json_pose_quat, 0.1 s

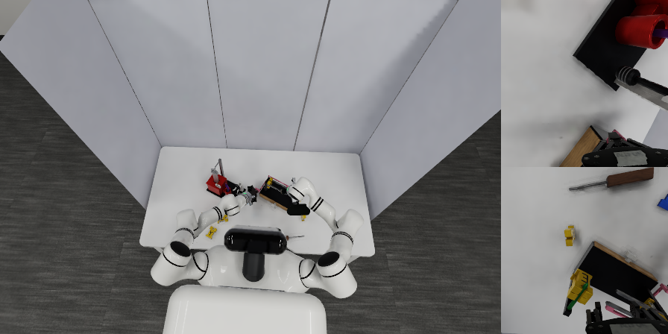R 434 -156 173, 40 1 -92, -8 100 -3, 50. L 469 13 60, 57 -30 -77, 82 30 49, 0. Camera -151 -2 1458, 48 3 -88, 7 -100 0
{"right": {"position": [0.434, -0.156, 0.173], "rotation": [0.204, -0.043, 0.978, -0.006], "gripper": 0.050}, "left": {"position": [0.469, 0.013, 0.060], "rotation": [0.335, 0.588, 0.734, 0.066], "gripper": 0.000}}

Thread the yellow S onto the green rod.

{"right": {"position": [0.458, -0.127, 0.172], "rotation": [0.193, -0.236, 0.951, 0.059]}, "left": {"rotation": [0.334, 0.588, 0.734, 0.066]}}
